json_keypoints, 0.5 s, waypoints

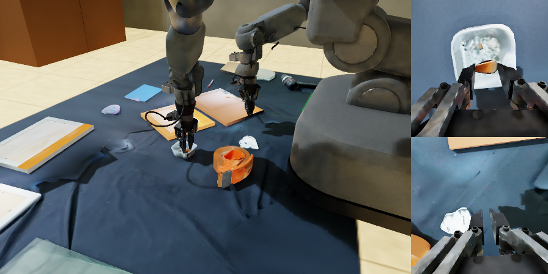R 265 -120 79, -14 7 -99, -48 -88 0, 12. L 404 152 22, 0 -1 -100, -19 -98 1, 32. Camera -72 957 610, 39 -78 -50, -89 -45 0
{"right": {"points": [281.4, -128.2, 197.5, 272.5, -105.6, 78.9, 257.3, -133.6, 79.0]}, "left": {"points": [404.0, 153.1, 142.0, 399.1, 126.4, 22.2, 409.2, 177.5, 21.8]}}

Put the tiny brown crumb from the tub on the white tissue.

{"right": {"points": [316.5, -207.4, 225.9, 309.2, -184.1, 107.2, 293.2, -213.2, 107.1]}, "left": {"points": [404.0, 155.2, 149.6, 401.8, 145.6, 29.6, 405.6, 165.2, 29.6]}}
